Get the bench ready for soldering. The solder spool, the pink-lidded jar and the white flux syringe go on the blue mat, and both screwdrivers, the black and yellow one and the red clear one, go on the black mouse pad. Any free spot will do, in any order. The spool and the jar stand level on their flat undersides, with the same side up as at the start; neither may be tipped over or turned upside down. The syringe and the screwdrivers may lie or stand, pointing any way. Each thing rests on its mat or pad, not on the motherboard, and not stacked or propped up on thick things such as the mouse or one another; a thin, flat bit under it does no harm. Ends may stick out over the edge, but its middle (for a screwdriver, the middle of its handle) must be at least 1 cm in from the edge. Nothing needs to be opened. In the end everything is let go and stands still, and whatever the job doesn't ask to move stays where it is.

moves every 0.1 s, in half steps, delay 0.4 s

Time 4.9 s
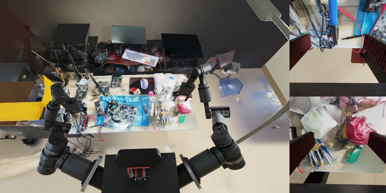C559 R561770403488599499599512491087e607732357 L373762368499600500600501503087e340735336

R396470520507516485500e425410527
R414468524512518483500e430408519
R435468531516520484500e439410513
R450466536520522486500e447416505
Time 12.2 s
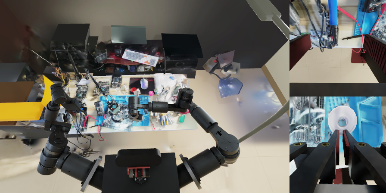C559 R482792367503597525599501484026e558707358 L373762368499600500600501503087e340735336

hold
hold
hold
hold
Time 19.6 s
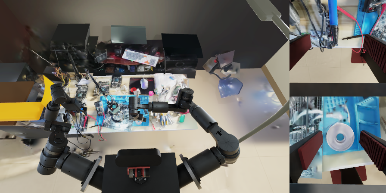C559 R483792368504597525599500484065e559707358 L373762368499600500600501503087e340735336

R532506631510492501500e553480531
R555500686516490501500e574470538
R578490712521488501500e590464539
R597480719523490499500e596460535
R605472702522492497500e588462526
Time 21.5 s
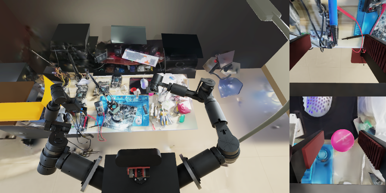C559 R510788436499588548600501501060e587696369 L373762368499600500600501503087e340735336

R500516500
R500516500
R500512500
R500510500
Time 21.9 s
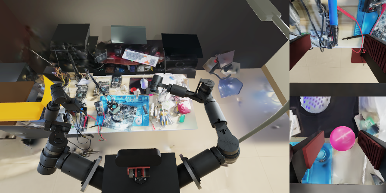C559 R510792436499588547600501501060e587698368 L373762368499600500600501503087e340735336

R500508500
R500504500500500500460
R502502501500500500460
R500502500500500500460
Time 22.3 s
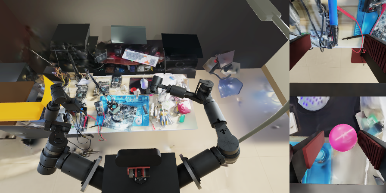C559 R510794436499588547600501501060e587699368 L373762368499600500600501503087e340735336

R500500500500500500460
R500500500500500500460
R501502498500500500460
R500490500
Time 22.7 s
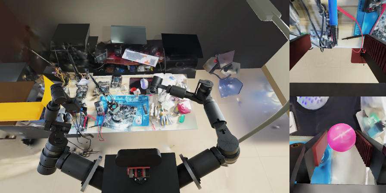C559 R510795436499588547600501501046e587699368 L373762368499600500600501503087e340735336

R502478501
R500472500
R499470502
R500482500
R500494500
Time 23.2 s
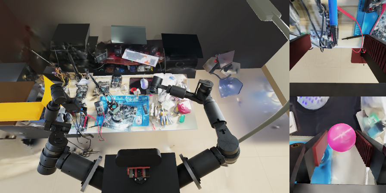C559 R511794436499588547600501501046e587699368 L373762368499600500600501503087e340735336

hold
hold
R487500481492502499490e482506498
R457504435471502499490e446516490
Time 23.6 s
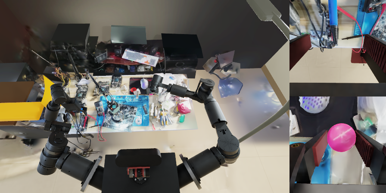C559 R511790436499588548600500502046e586697368 L373762368499600500600501503087e340735336

R429508385454500499490e419524483
R433504386459500503490e432520483
R464502439480500504490e467510491
R490500486
hold
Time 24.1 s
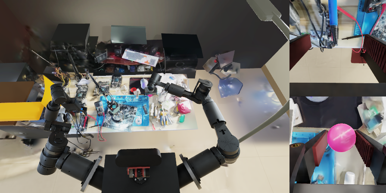C559 R505791424501595531600499501046e581699367 L373762368499600500600501503087e340735336

hold
hold
hold
R500506500
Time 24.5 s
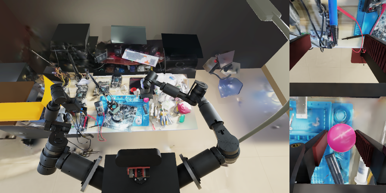C559 R499791416499597523600501502046e575701366 L373762368499600500600501503087e340735336

R500512500
R500516500
R502516501
R500514500
R500510500
R500504500500500500515
R500502500500500500515
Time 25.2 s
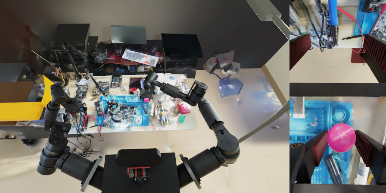C559 R500793417499597522600501501046e575702366 L373762368499600500600501503087e340735336

R500502500500500500514
R500500500500500500507
hold
hold
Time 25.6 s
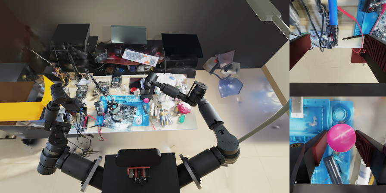C559 R500794417499597522600501501053e575702365 L373762368499600500600501503087e340735336

hold
R500490500
R500478500
R500474500
R500470500
R500470500500500500509
R502472501500500500509
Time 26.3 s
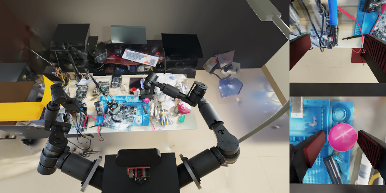C559 R500793416499597522600500502058e575702366 L373762368499600500600501503087e340735336

R499484502500500500507
R499494502
hold
hold
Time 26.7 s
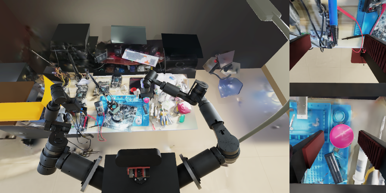C559 R500788416499597522600500502065e575699366 L373762368499600500600501503087e340735336

hold
R506500500503502499500e502502501
R523502501510506495500e514504503
R540504499518508491500e528508505
R558506496525510489500e542512506
R566506493530510491500e551514507
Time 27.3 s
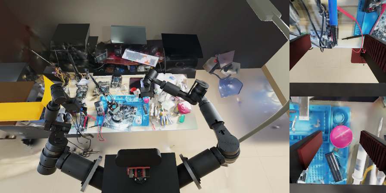C559 R500786416499597523600500501066e576699366 L373762368499600500600501503087e340735336

R566504486531510496500e555514506
R560502478530508500500e556512504
R553500474527504503500e550510502
R541500474520502503500e540508501
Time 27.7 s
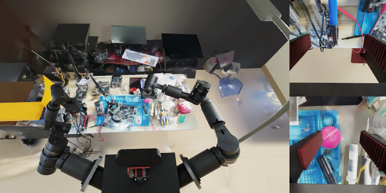C559 R509786416507592539600496491066e582700367 L373762368499600500600501503087e340735336

R525500483512500502500e523504499
R509500492e508502501
hold
hold
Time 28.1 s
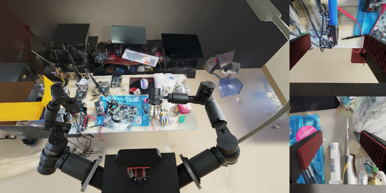C559 R520786411508583555599500485066e591702368 L373762368499600500600501503087e340735336

hold
hold
R502500501500502500460
R502500501500502500460
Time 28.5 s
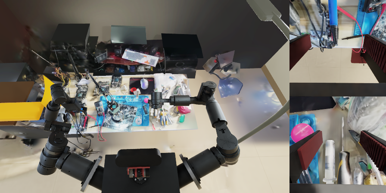C559 R521786410507582556599501486066e593703368 L373762368499600500600501503087e340735336

R500510500500500500461
R500520500500500500481
R500524500
R500524500
R500524500
